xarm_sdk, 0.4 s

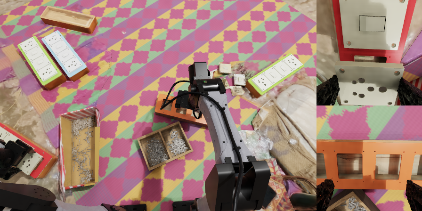R 389 -158 107, 18 -6 -98, -31 -95 0, 92. L 220 490 94, 0 0 -100, 85 -52 0, 73. Camera 145 -1 764, 36 -3 -93, -7 -100 0
right.set_servo_cartesian([388.6, -158.5, 106.9, 180.0, -10.9, -18.2])
right.set_gripper_position(829)
left.set_servo_cartesian([220.0, 489.5, 93.9, 179.9, 0.1, 58.6])
left.set_gripper_position(656)

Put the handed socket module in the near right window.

right.set_gripper_position(832)
left.set_servo_cartesian([220.8, 489.4, 85.9, 179.6, 0.6, 58.6])
left.set_gripper_position(559)
